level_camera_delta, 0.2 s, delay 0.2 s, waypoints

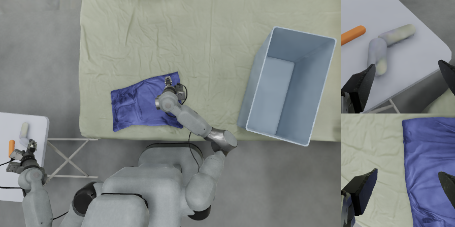R -135 1109 231, -12 88 45, 11 46 -88, 75. L -937 968 -135, -66 63 42, 55 2 84, 73. Camera 1820, -11 99 4, 99 11 0

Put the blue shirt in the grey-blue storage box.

R490514483495500503496 L516492510501501499501
